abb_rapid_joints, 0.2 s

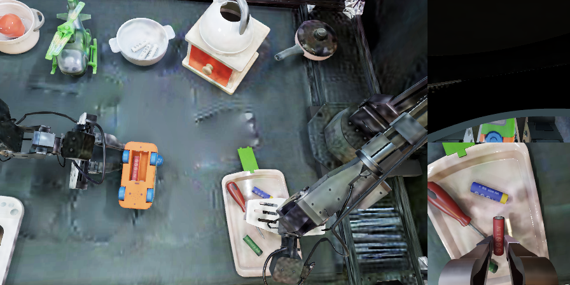R joints 38 2 37 -1 51 -39, -183 -239 41, 2 -1 -100, -20 -98 0, 12. L joints -7 25 58 -7 -59 11, -35 59 14, -4 -91 -41, 98 -11 16, 22. Camera -253 3 713, 33 -18 -92, -7 -98 17
T_ROB_R: MoveAbsJ [38.2,2.3,37.2,-0.9,50.6,-38.8], vmax, fine, tool0;
T_ROB_R: g_MoveTo 11.7;
T_ROB_L: MoveAbsJ [-7.2,25.1,58.1,-6.7,-59.0,11.4], vmax, fine, tool0;
T_ROB_L: g_MoveTo 21.7;

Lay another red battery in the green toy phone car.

T_ROB_R: MoveAbsJ [35.2,-2.5,30.8,-4.2,57.7,-42.0], vmax, fine, tool0;
T_ROB_R: g_MoveTo 0.0;
T_ROB_L: g_MoveTo 0.0;
